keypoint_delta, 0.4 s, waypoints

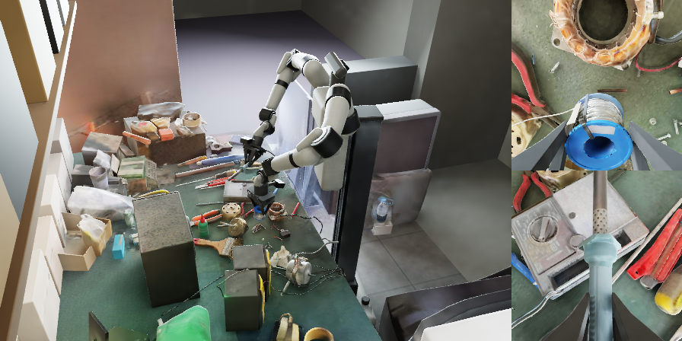R -35 1148 1728, -35 73 -59, -83 5 55, 16. L 20 1161 1420, -1 100 1, 62 1 -79, 48. Camera 1244, 0 56 83, 100 0 0

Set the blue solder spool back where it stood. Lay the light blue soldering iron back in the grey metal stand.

R459500501463501519495501507 L506503489478500537525501462
